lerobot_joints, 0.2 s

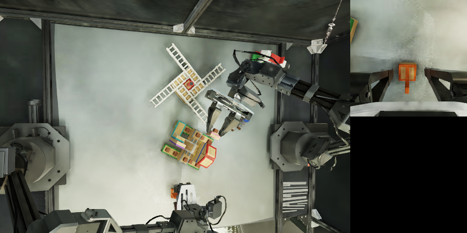R joints -41 30 15 79 98 -135, 79 -59 160, -88 47 -2, -47 -88 -1, 30. L joints -21 33 -6 0 63 -18, -161 20 19, -1 -2 -100, -100 0 1, 54. Camera 144 198 711, -3 -24 -97, 1 -97 24
{"right_j1.pos": -41.4, "right_j2.pos": 29.8, "right_j3.pos": 15.5, "right_j4.pos": 79.2, "right_j5.pos": 98.2, "right_j6.pos": -134.9, "right_grip.pos": 55, "left_j1.pos": -20.7, "left_j2.pos": 33.1, "left_j3.pos": -6.3, "left_j4.pos": 0.4, "left_j5.pos": 63.4, "left_j6.pos": -18.3, "left_grip.pos": 99}

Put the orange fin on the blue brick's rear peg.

{"right_j1.pos": -41.4, "right_j2.pos": 29.8, "right_j3.pos": 15.5, "right_j4.pos": 79.2, "right_j5.pos": 98.2, "right_j6.pos": -134.9, "right_grip.pos": 0, "left_j1.pos": -20.8, "left_j2.pos": 34.0, "left_j3.pos": -6.1, "left_j4.pos": 0.3, "left_j5.pos": 63.6, "left_j6.pos": -18.3, "left_grip.pos": 99}
